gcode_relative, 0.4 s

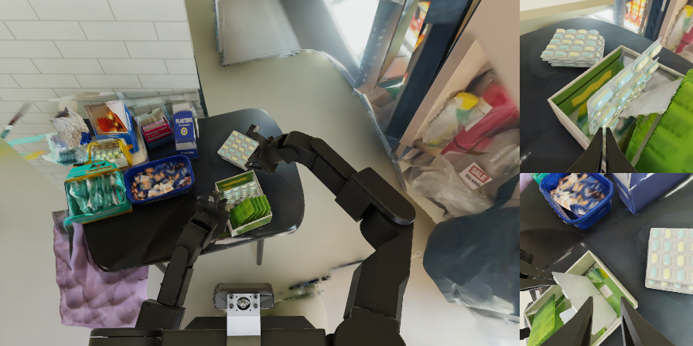R 540 -3 154, 6 70 -71, 89 -35 -27, 24. L 446 75 70, 78 -42 -46, -47 -88 0, 3. Camera 6 -12 1155, 45 -2 -89, 0 -100 2

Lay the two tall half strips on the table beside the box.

T1 G91 G1 X-33.9 Y18.1 Z-0.4 A-10.3 B-6.3 C24.5 S24.0
T2 G91 G1 X0.0 Y0.0 Z0.0 A0.0 B0.0 C0.0 S2.8
